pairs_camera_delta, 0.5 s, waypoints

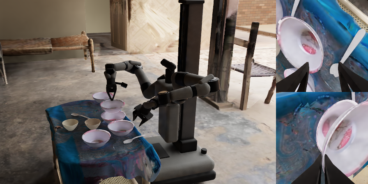R -173 47 1985, 7 98 -17, 12 -17 -98, 4. L -3 173 1715, -42 72 55, 73 63 -28, 45. Base. Camera 846, 0 -94 -34

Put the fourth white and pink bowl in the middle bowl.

R: position x=+0 y=+17 z=-17 rotation rx=+0.5 ry=-3.7 rz=-1.0 grip=-4 | L: position x=+0 y=+1 z=+1 grip=-1
